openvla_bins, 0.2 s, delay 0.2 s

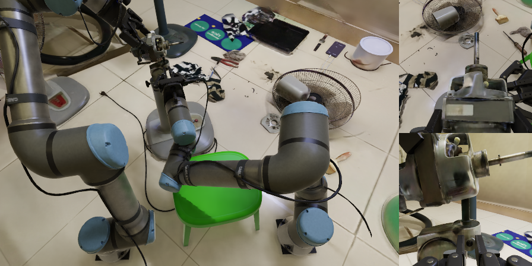R -124 -240 866, -24 -82 52, 97 -21 11, 15. L -181 -323 796, 64 39 67, 6 84 -54, 75. Camera 1056, -2 -54 -84

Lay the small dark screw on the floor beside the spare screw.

128 128 128 128 128 128 0 128 127 129 128 128 128 103
